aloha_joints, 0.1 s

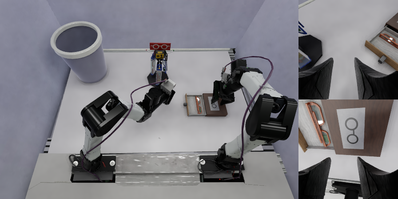R joints -10 96 69 -55 -13 -3, 296 -323 92, 18 17 -97, -9 -98 -19, 49. L joints -49 115 52 52 -7 2, 362 -78 100, 73 -66 -18, -68 -73 -6, 37. Camera -112 42 851, 49 0 -87, -1 -100 0
[-0.863, 2.011, 0.908, 0.912, -0.120, 0.039, 0.43, -0.178, 1.669, 1.209, -0.953, -0.220, -0.050, 0.57]

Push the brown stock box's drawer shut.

[-0.820, 2.020, 0.967, 0.791, 0.175, 0.113, 0.42, -0.179, 1.634, 1.132, -0.728, -0.040, -0.064, 0.58]
